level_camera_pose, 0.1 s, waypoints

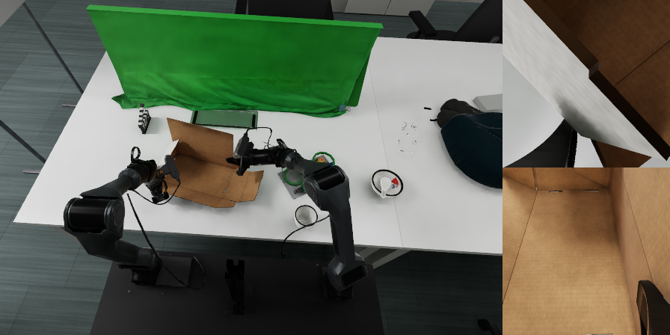R -62 870 571, -82 52 24, 29 1 96, 3. L -327 891 473, -13 95 29, 42 32 -85, 100. Camera 934, 2 85 52, 100 -2 0
R485718393418552524529501596003 L418723368487595529542532415100

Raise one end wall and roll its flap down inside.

R484718392418552523528502596000 L422723371488596525542528414100
